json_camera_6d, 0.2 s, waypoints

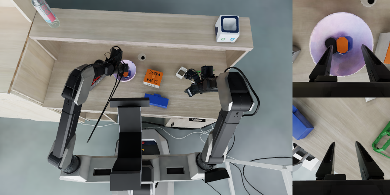R 246 -48 953, -29 3 96, 82 -51 27, 38. L -139 -182 1003, 21 -19 96, 98 4 -21, 55. Camera 1002, -1 -30 -95
{"right": {"position": [0.246, -0.048, 0.953], "rotation": [-0.496, -0.859, -0.127, 0.817, -0.511, 0.267], "gripper": 0.038}, "left": {"position": [-0.139, -0.182, 1.003], "rotation": [0.004, -0.981, -0.193, 0.977, 0.044, -0.208], "gripper": 0.055}}

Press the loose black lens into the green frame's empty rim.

{"right": {"position": [0.307, -0.068, 0.971], "rotation": [-0.242, -0.968, -0.072, 0.942, -0.252, 0.223], "gripper": 0.032}, "left": {"position": [-0.139, -0.183, 1.003], "rotation": [0.003, -0.981, -0.193, 0.977, 0.044, -0.208], "gripper": 0.055}}
